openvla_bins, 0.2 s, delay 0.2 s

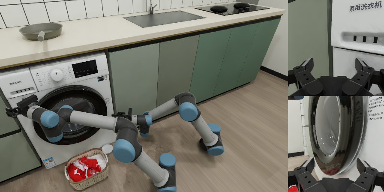R -245 176 1335, -100 -2 2, 3 -59 81, 85. L -706 46 981, -89 -24 39, 46 -51 73, 85. Camera 1295, 0 -81 -59

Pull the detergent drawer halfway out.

128 128 128 128 128 128 255 127 125 129 128 128 128 255
